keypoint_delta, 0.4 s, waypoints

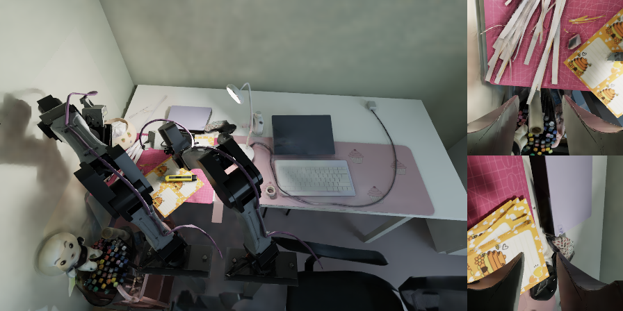R -171 776 595, -24 57 78, 19 -77 62, 32. L -413 682 456, 0 90 44, 100 -1 2, 43. Camera 856, 1 83 56, 100 -1 0

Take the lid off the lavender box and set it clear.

R469516534485482509468485495 L498499501504499502495499503
